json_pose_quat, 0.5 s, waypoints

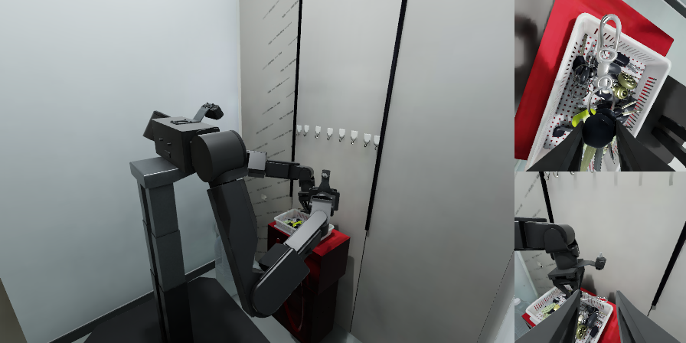R 538 -232 471, 82 57 -10, 57 -82 0, 35. L 628 -84 301, -10 -26 -96, -85 -47 22, 31. Base. Camera -206 -789 878, 57 75 -34, 79 -61 0
{"right": {"position": [0.538, -0.232, 0.471], "rotation": [0.201, -0.708, -0.220, -0.640], "gripper": 0.035}, "left": {"position": [0.628, -0.084, 0.301], "rotation": [0.140, 0.857, -0.495, 0.022], "gripper": 0.031}, "base": [0.000, 0.000, 0.000]}

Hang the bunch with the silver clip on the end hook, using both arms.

{"left": {"position": [0.631, -0.083, 0.306], "rotation": [0.129, 0.855, -0.501, 0.027], "gripper": 0.000}}
